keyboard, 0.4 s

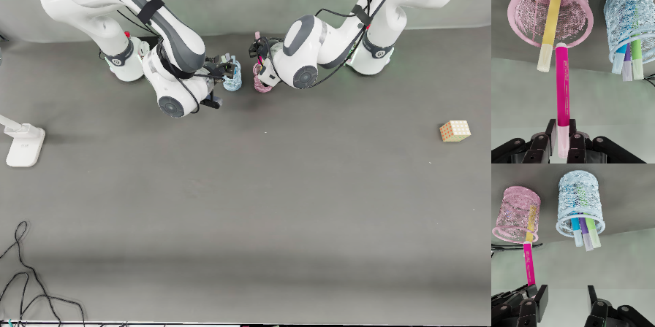R -105 725 649, 31 45 84, -94 0 34, 46. L 21 731 734, -32 46 83, -93 -1 -36, 16. Camera 942, -4 94 34, 100 4 0

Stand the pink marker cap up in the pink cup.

L> d7 f57 s13 x16
